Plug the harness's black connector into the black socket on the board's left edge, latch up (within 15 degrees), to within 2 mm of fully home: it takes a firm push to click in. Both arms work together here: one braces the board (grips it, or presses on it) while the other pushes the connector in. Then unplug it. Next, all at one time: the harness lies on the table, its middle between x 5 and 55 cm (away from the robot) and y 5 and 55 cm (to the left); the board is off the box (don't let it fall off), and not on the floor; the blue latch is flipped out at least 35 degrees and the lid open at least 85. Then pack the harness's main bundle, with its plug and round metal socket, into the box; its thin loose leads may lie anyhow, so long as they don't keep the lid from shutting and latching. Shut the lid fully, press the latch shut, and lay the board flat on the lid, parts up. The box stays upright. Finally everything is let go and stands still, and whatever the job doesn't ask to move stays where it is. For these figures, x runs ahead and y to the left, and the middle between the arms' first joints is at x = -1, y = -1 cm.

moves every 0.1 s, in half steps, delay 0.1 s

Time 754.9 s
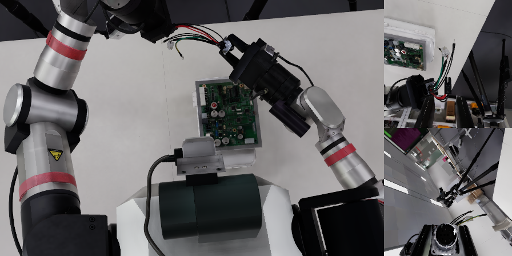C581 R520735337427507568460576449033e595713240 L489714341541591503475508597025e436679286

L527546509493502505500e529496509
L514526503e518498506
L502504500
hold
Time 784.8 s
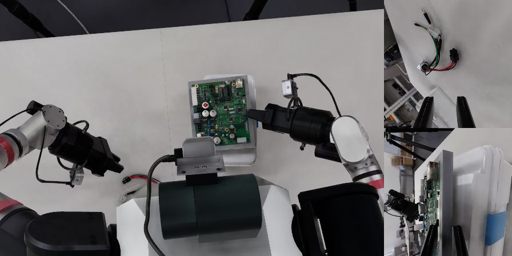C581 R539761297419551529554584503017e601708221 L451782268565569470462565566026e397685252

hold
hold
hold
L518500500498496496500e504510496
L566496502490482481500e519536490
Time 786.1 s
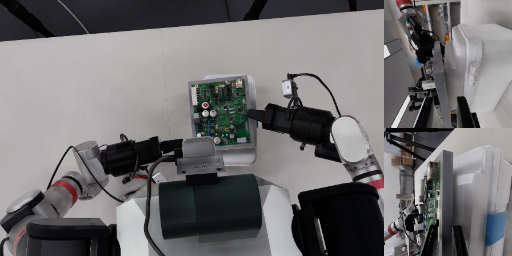C581 R539761297419551529554584503017e601708221 L496767283596495529504600506026e422715233

L495498512491484489500e514506481
L498500504
hold
hold
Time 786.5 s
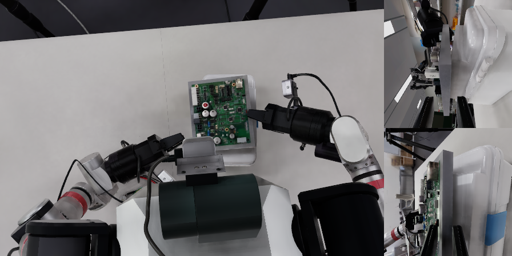C581 R539761297419551529554584503017e601708221 L496766285591489540512599500026e428718229

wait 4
L517498508e506502501
L548494521e522506506
L556492525e525508508
L531494515e514504505
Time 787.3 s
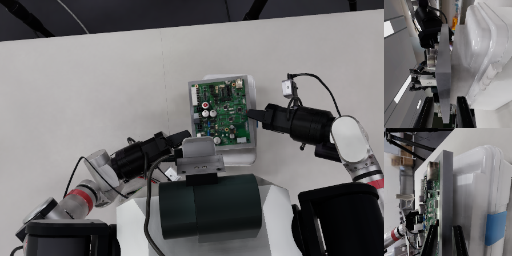C581 R539761297419551529554584503017e601708221 L503765288591488540513599500026e430718230

L506500505
hold
hold
hold
L498502500500500502473
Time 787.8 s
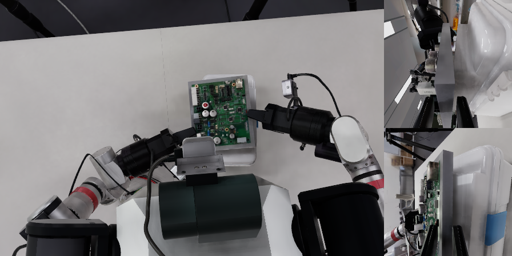C581 R539761297419551529554584503017e601708221 L504765289591488540513599500026e431719230

L498500500500500500473
L500500498500500500485
L500500498500500500484
L500500500500500500484
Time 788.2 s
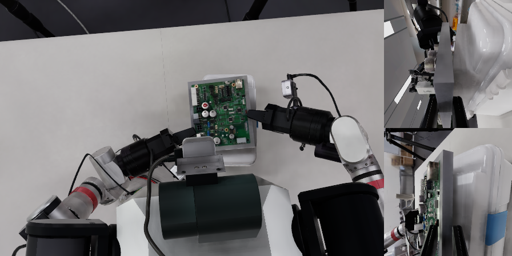C581 R539761297419551528554584503017e602708220 L503765289591489540512599500016e430718230

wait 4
R500464500 L500464500
R500428500 L500428500
R500448500 L500446498
R500484500 L500484498e494498483
hold
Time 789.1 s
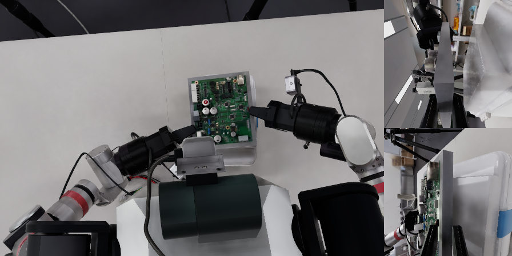C581 R539752297419551529554584503017e605705219 L504756289591489540512599500016e424716225

hold
hold
hold
R500500500500500500540
R500500500500500500540
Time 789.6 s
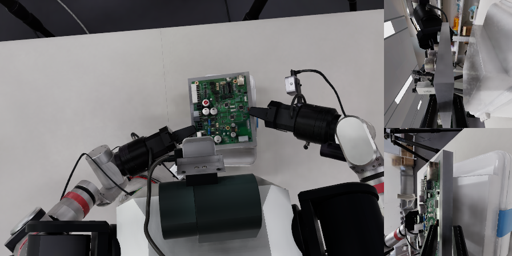C581 R539752297419551529554584502021e605705219 L504756289591489540512599500016e424716224

R500500500500500500532
R500500500500500500512 L500496500
L502496500
hold
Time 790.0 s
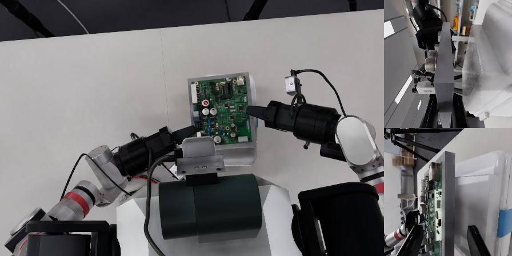C581 R539752297419551529554584502056e605705219 L503756289591489540512599500016e424716224

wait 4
R519482494
R539464486
R550458483
R548458482
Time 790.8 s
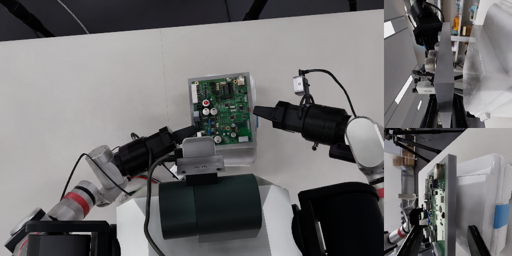C581 R545746295419551529554584502056e608702217 L504756289591489540512599500016e424716224

R527476488
R509494495
hold
hold
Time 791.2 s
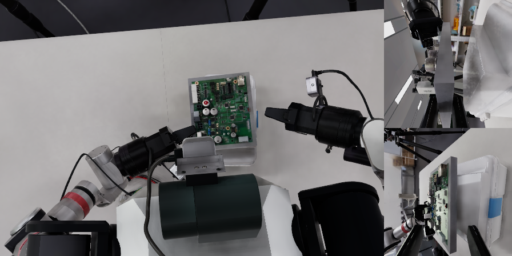C581 R549743294419551529554584503056e610698215 L504756289591489540512599500016e422715224

L452510516496494502490e484494497
L333526551491478509490e448474495
L195522580490458517490e408450494
L282510554495470514490e436462496
L273472543501470510490e438456498
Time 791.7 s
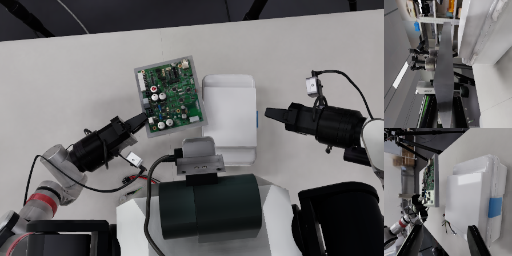C581 R549743294419551529554584503056e610698215 L462759301581498558504600497016e412709224

L235432538505468509490e430442498
L296452533503472512490e446454497
L405464509503488506490e474476496
L460484498e488488497
